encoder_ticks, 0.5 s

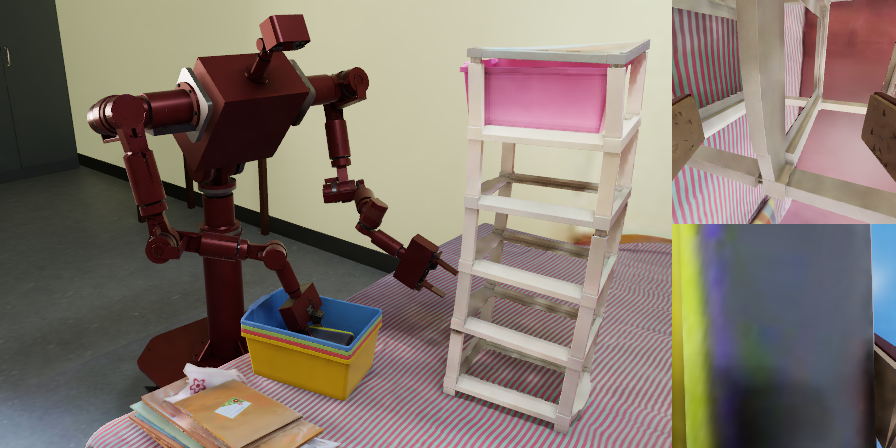R joints -36 94 36 -68 0 56 31, 328 -16 93, 33 24 -91, 43 -90 -8, 54. L joints 29 98 -51 -68 -124 -59 14, 552 273 256, 88 28 -39, 37 12 92, 74. Camera 1510 -999 1000, -70 63 -34, 67 75 0
1633,3122,2455,1280,2052,2691,2401,54,2373,3161,1466,1279,640,1380,2202,74

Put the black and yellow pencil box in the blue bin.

1633,3122,2455,1282,2055,2688,2394,74,2373,3161,1466,1279,640,1380,2202,74
